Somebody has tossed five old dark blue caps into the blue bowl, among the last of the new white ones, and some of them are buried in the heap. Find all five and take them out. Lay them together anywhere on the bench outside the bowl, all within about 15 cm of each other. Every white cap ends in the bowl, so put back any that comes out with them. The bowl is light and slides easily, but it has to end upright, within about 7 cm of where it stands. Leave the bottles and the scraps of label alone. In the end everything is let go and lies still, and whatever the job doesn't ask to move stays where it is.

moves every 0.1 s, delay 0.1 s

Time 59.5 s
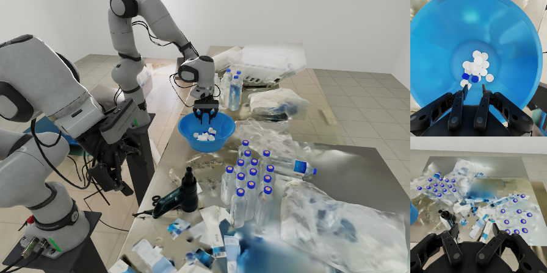C537 R462608349548588493487499401090e315565387 L501684529499600498400499496041e418540559

L504510504503502499500
L503508504503502499500
L503506505503502499500
L503503505503502499500
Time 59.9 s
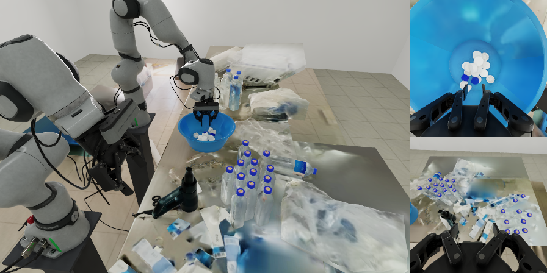C537 R462608349548588493487499401090e315565387 L501687528499600498400499496041e421541559

L503501506503501499500
L503499506503501499500
L503499506503501499500
L503499506503501499500
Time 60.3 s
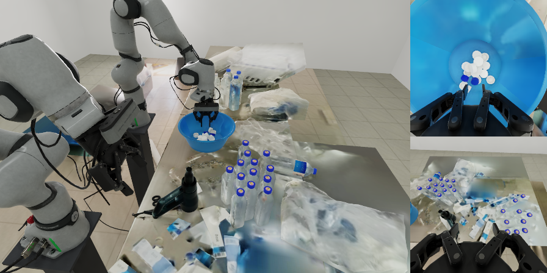C537 R462608349548588493487499401090e315565387 L501688528499600498400499496041e422541559

L503499506503501499500
L503499505
L502500504
L501500504
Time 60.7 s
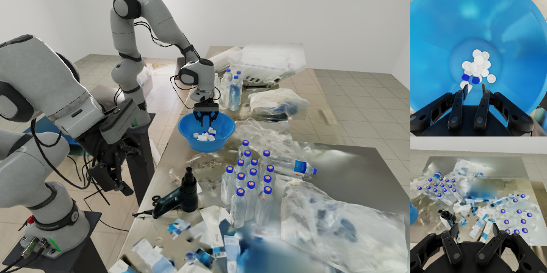C537 R462608349548588493487499401090e315565387 L502687529500600500400500498041e422541559

L500500503
L500500502
hold
hold
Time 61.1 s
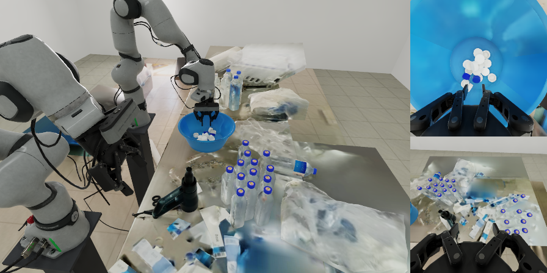C537 R462608349548588493487499401090e315565387 L502687530500600500400500498041e422541559

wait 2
L498503499
L498506499500501500500
L498507499
L498509498
L499510498499502500500
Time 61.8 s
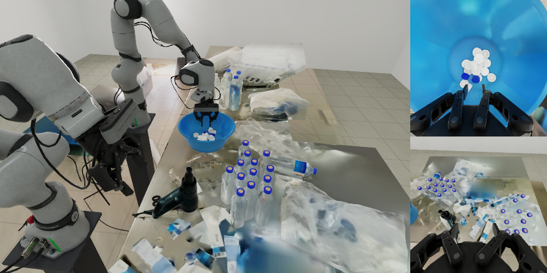C537 R462608349548588493487499401090e315565387 L502688530499600501400499498041e422541559

L500509497
L501510497
L501510497499503499500
L502509498499503498500
